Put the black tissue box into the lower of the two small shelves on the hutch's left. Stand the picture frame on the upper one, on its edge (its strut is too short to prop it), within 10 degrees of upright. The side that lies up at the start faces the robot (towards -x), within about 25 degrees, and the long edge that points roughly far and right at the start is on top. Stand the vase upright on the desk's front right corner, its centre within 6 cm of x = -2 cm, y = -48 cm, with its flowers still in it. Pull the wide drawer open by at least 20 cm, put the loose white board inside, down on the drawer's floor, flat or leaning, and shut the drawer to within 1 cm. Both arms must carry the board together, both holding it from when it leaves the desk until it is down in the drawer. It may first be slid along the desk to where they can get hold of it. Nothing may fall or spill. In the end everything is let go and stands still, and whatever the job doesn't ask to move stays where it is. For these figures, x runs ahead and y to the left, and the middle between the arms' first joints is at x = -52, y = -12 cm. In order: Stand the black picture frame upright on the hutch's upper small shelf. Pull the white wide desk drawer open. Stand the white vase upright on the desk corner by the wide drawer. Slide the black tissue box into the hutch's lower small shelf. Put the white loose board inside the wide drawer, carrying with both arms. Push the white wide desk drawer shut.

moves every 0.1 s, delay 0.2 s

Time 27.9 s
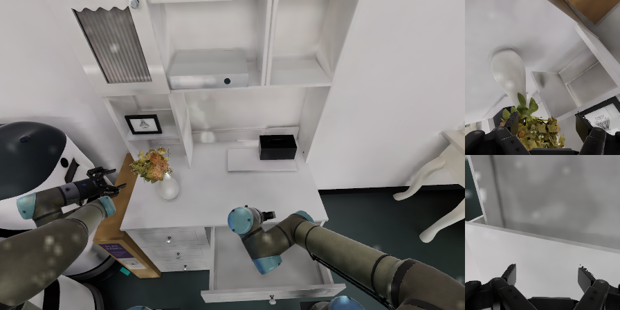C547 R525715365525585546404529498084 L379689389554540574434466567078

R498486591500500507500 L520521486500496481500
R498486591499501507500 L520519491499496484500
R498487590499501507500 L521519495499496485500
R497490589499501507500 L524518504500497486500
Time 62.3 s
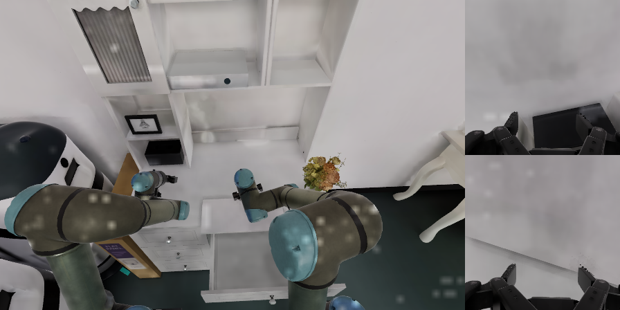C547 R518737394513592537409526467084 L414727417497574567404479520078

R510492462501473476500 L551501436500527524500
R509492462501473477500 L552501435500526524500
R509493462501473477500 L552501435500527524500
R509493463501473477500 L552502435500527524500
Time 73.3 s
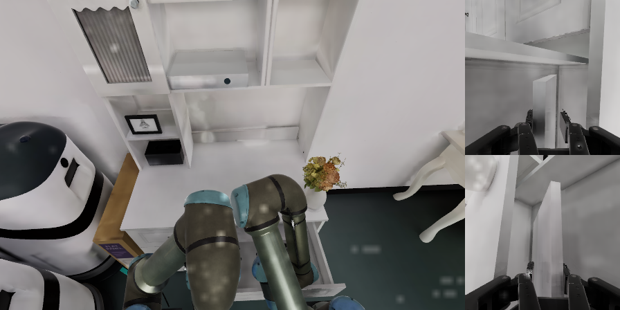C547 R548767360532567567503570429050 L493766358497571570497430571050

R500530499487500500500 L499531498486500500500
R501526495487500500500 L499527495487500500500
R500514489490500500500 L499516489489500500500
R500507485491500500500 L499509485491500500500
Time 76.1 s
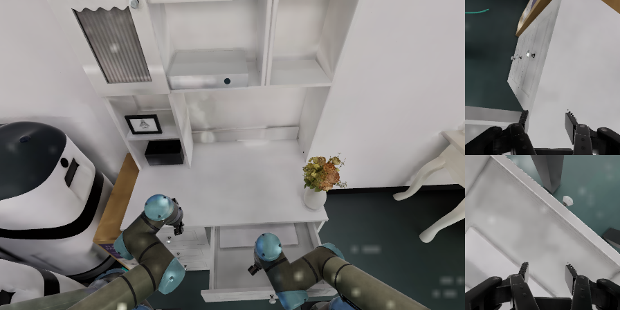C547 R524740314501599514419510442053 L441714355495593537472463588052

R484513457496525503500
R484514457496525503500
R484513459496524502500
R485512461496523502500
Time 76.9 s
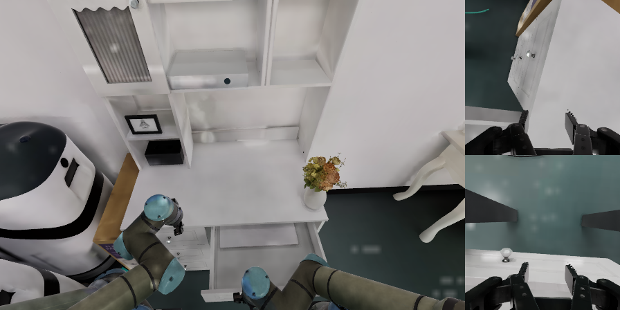C547 R514748286500600504400500494053 L441714355495593537472463588052

hold
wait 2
R500508501
R500517502502500500500
R501533503503500499500
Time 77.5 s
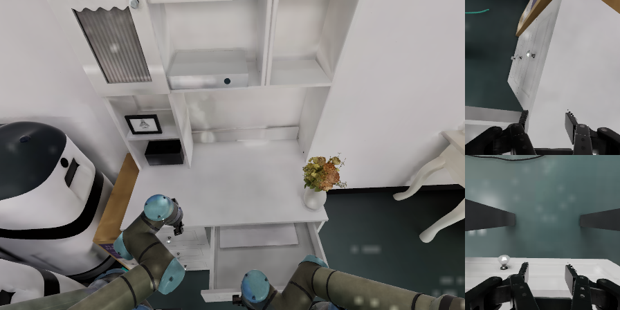C547 R514748285499600504400500497053 L441714355495593537472463588052

R501541504504500499500
R502539507503500499500
R502531511504500500500
R502516520504500500500
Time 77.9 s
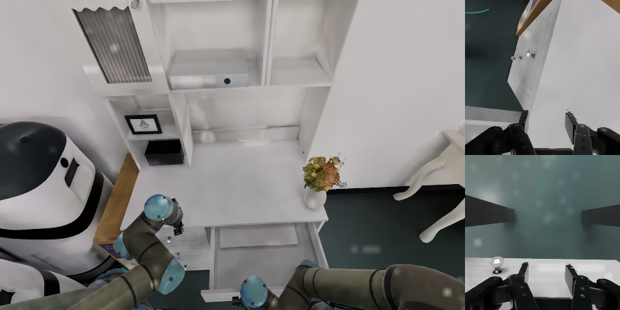C547 R514761287500600508400500497053 L441714355495593537472463588052

R501508526505500500500
R500500539508500500500
R500501547511500500500
R500499558513500500500
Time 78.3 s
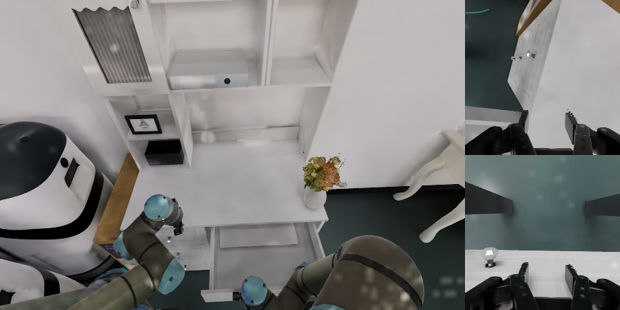C547 R513766299499599516400500496053 L441714355495593537472463588052

R501500559514500500500
R501499562515500500500
R501500561515500500500
R500499562514500500500
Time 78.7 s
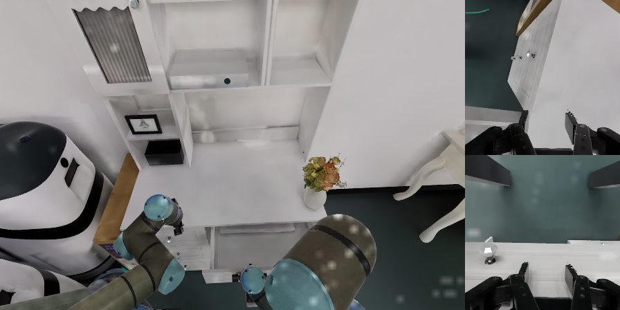C547 R513765321498594534400500496053 L441714355495593537472463588052

R500500561514500500500
R500500561514501500500
R501500560515501499500
R501499556514500499500
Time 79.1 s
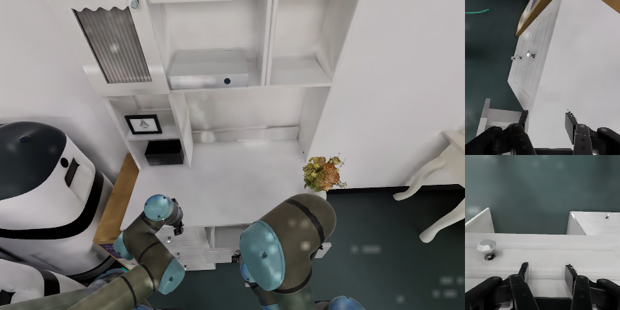C547 R512765343498586551400500496053 L441714355495593537472463588052

R501499552513500500500
R501500539509500500500
R500500529507500500500
R500500513
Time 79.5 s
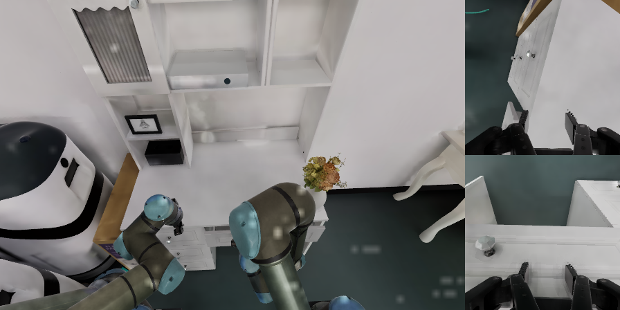C547 R511765361497578563400500496053 L441714355495593537472463588052

R501501505
hold
hold
hold
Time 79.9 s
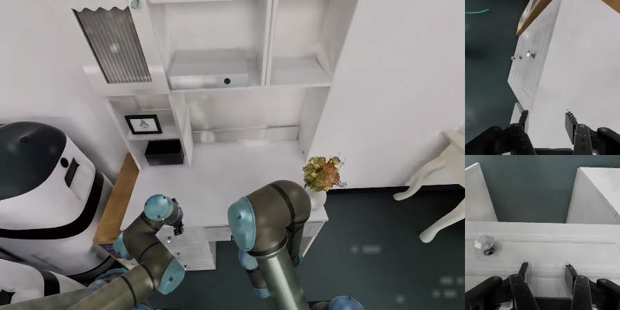C547 R511765363497576565400500496053 L441714355495593537472463588052

hold
R500500503
R500500506
R500500509
R500499509
R500499506
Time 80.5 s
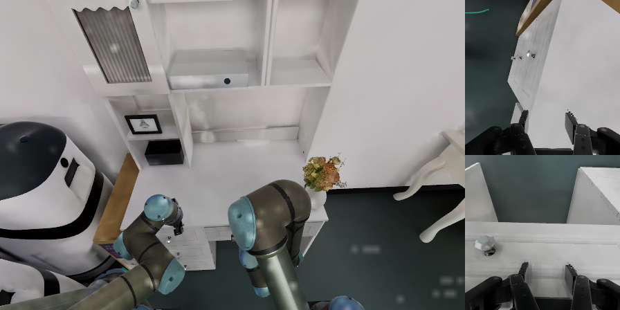C547 R511765365497576564400500496053 L441714355495593537472463588052

R499499503
R499495497
R499492492
R500485482
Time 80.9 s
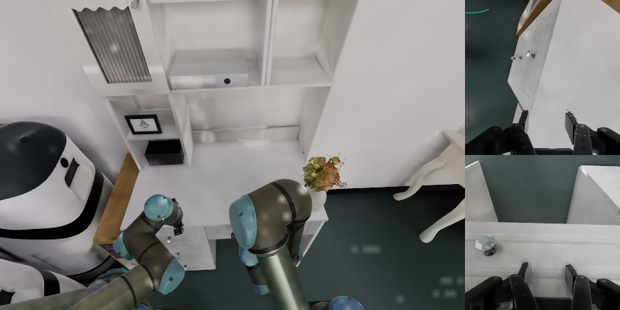C547 R511765366497576564400500496053 L441714355495593537472463588052

R500481477
R500478474
R500478475
R500483480
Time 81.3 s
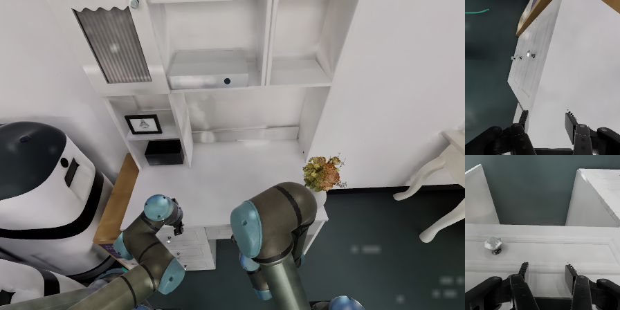C547 R511758357497576564400500496053 L441714355495593537472463588052

R499487486
R499494494
R500497497
hold
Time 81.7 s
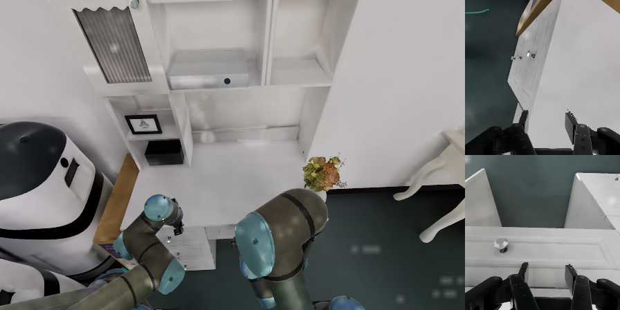C547 R511754353497576565400500496053 L441714355495593537472463588052

hold
hold
hold
hold
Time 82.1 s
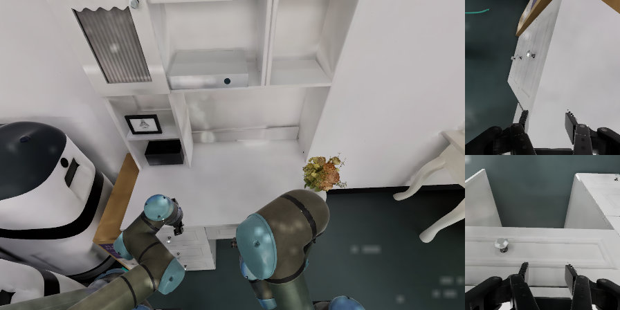C547 R512754353497576565400500496053 L441714355495593537472463588052

hold
hold
hold
hold
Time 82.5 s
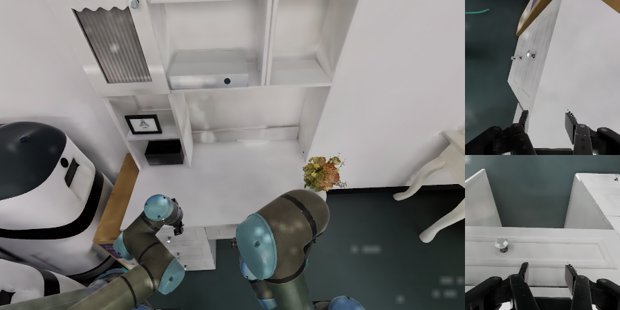C547 R512754353497576565400500496053 L441714355495593537472463588052

hold
hold
hold
hold
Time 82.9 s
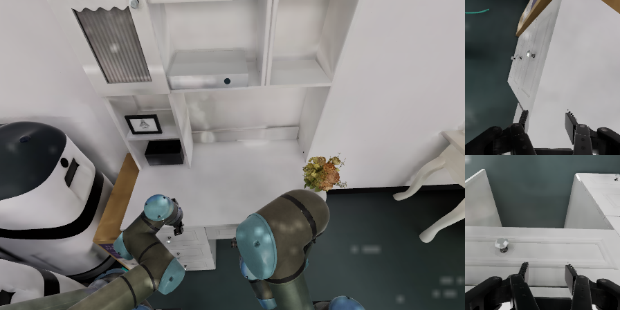C547 R512754353497576565400500496053 L441714355495593537472463588052

hold
hold
hold
hold
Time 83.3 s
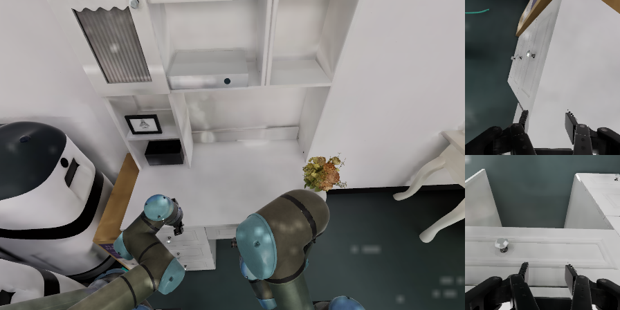C547 R512754353497576565400500496053 L441714355495593537472463588052

done
